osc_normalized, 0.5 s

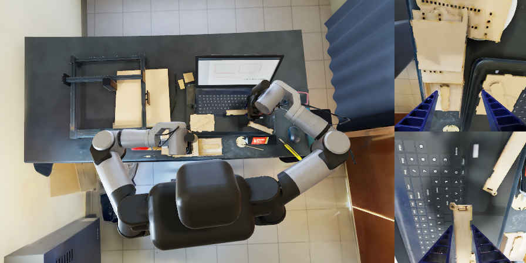R 345 -280 108, 1 6 -100, -100 7 0, 28. L 238 16 100, 0 -9 -100, 100 -1 0, 64. Camera 175 -14 1234, 9 -1 -100, -13 -99 0

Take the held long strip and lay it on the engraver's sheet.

[-0.028, 0.424, 0.016, 0.039, 0.000, 0.292, 1.00, 0.310, -0.301, 0.068, -0.199, -0.010, 0.190, 0.09]
